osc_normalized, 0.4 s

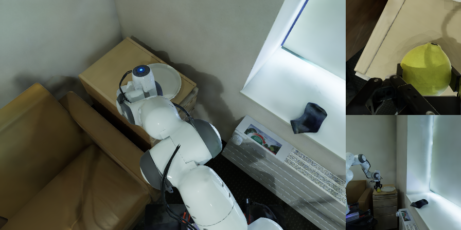R 623 318 229, 0 0 -100, 99 -16 0, 61. Camera 52 188 1330, 45 1 -89, 2 -100 0

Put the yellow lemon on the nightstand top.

[-0.008, -0.001, 0.002, 0.000, 0.000, 0.000, -1.00]
